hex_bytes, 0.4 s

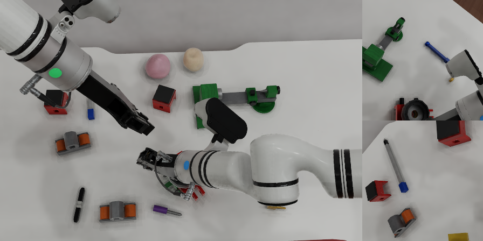R -68 696 250, -59 74 31, 71 66 -24, 18. L -60 504 247, 54 83 -11, 46 -40 -79, 18. Camera 796, 0 90 45, 100 0 0

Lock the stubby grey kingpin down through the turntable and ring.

8557F66E090387749AFFF80380F7F67F8804800B22
